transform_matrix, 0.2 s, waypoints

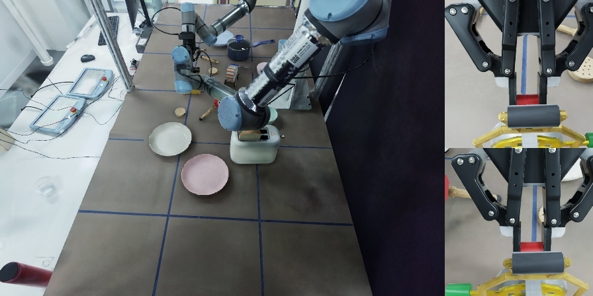R 597 -47 160, -3 61 -79, 100 4 0, 23. L 592 20 159, 2 -61 -79, -100 -3 0, 23. Camera 371 1121 1008, 1 -57 -82, -100 -4 1
right matrix: -0.029 0.999 -0.028 0.597 0.789 0.040 0.613 -0.047 0.613 -0.005 -0.790 0.160; gripper: 0.023
left matrix: 0.027 -0.999 0.020 0.592 -0.791 -0.034 -0.611 0.020 0.612 0.001 -0.791 0.159; gripper: 0.023

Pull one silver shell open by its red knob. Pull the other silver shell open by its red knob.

right matrix: -0.030 0.999 -0.026 0.597 0.786 0.040 0.617 -0.052 0.618 -0.002 -0.786 0.159; gripper: 0.000
left matrix: 0.027 -0.999 0.020 0.592 -0.789 -0.034 -0.613 0.025 0.614 0.001 -0.790 0.158; gripper: 0.000
